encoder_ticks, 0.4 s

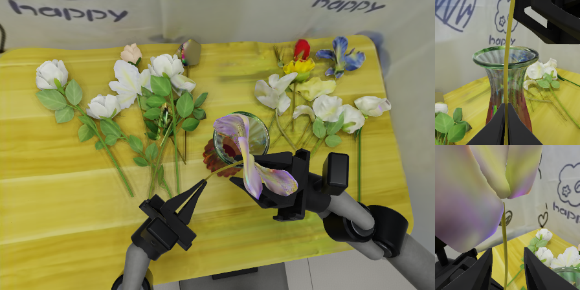R joints -1 33 -36 -124 34 6 -23, 423 101 282, 40 91 11, 91 -37 -20, 30. L joints 38 15 21 -135 16 7 -64, 408 154 196, 64 -77 0, -77 -64 -1, 2. Camera 409 187 658, 14 -15 -98, -13 -98 13
2037,2423,1638,632,2431,2113,1789,30,2476,2223,2290,511,2235,2127,1325,2

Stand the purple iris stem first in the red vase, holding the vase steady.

2023,2394,1624,645,2419,2122,1799,30,2476,2223,2290,511,2235,2127,1325,0
